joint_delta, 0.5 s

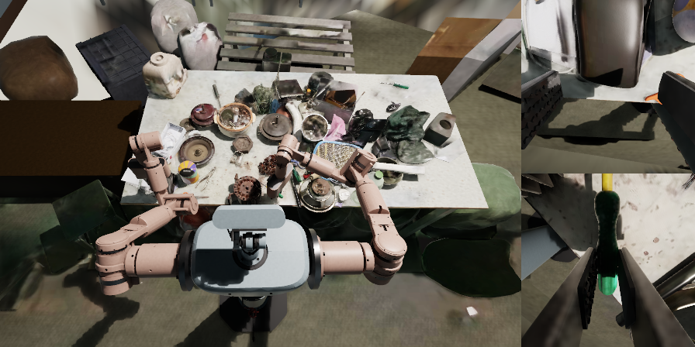R joints -24 87 21 -79 62 104 15, 381 -123 56, -1 -1 -100, 80 -60 0, 16. L joints -128 -106 84 -104 27 138 15, 423 434 101, 1 3 -100, 2 -100 -3, 82. Camera -154 -8 1279, 46 -3 -89, -2 -100 2

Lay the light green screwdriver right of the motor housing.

R488501490514490481493495 L503498501496502501500500
